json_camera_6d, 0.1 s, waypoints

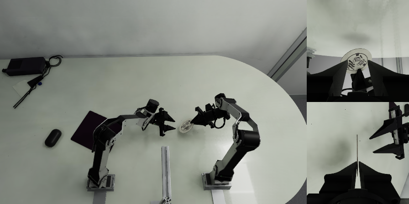R 218 115 1002, -73 37 57, -65 -63 -42, 3. L 114 130 1015, 84 29 45, -1 -84 55, 43. Camera 1004, 2 -54 -84
{"right": {"position": [0.218, 0.115, 1.002], "rotation": [-0.204, 0.679, -0.705, -0.649, -0.633, -0.422], "gripper": 0.003}, "left": {"position": [0.114, 0.130, 1.015], "rotation": [-0.536, 0.469, 0.702, -0.013, -0.836, 0.549], "gripper": 0.043}}

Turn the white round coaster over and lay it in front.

{"right": {"position": [0.218, 0.114, 1.001], "rotation": [-0.196, 0.684, -0.703, -0.652, -0.627, -0.428], "gripper": 0.000}, "left": {"position": [0.114, 0.124, 1.011], "rotation": [-0.521, 0.465, 0.716, -0.013, -0.843, 0.538], "gripper": 0.041}}
